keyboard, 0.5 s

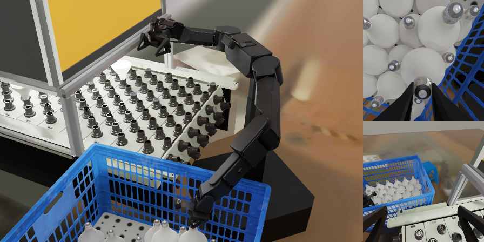R -143 678 1521, -55 33 -77, -81 0 58, 98. L 45 1189 1020, -31 95 -4, -7 2 100, 24. Camera 1156, 0 56 83, 100 0 0

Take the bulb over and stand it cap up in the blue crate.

R> z2 L> d1 f3 w3 x7
